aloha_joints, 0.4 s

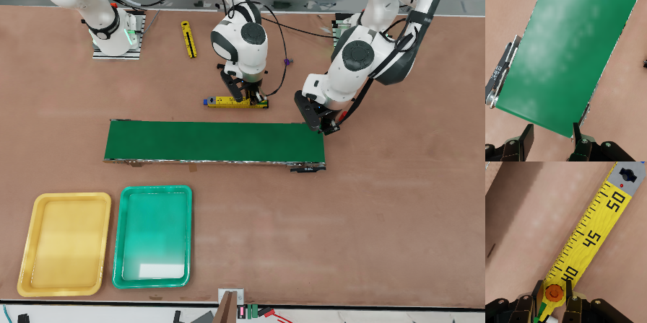R joints 80 35 -17 -107 14 140 115, 279 54 45, 1 0 -100, -86 -51 -1, 30. L joints -46 2 17 -134 -1 136 37, 440 274 163, 0 0 -100, -91 -41 0, 49. Camera 865 19 1036, -32 1 -95, -1 100 1
[-0.805, 0.031, 0.295, -2.340, -0.019, 2.375, 0.644, 0.55, 1.396, 0.612, -0.300, -1.859, 0.248, 2.451, 2.001, 0.34]

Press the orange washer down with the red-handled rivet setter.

[-0.788, -0.058, 0.316, -2.465, 0.024, 2.414, 0.627, 0.68, 1.400, 0.578, -0.306, -1.861, 0.232, 2.420, 2.011, 0.34]
